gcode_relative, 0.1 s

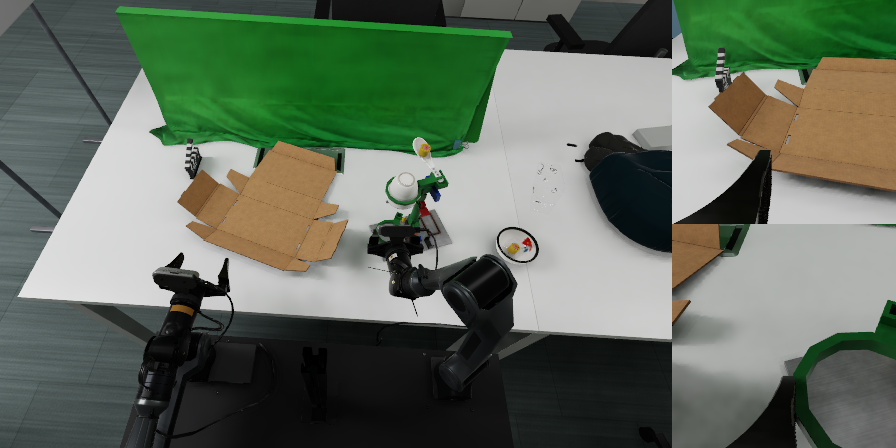R 346 -156 67, 87 9 -48, 9 -100 -2, 81. L 185 299 155, 97 0 -23, -2 -100 -8, 100. Camera -167 -20 934, 52 2 -85, 7 -100 2

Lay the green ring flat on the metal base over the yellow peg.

T1 G91 G1 X4.1 Y0.5 Z-3.3 A-0.3 B0.0 C-1.8 S70.3
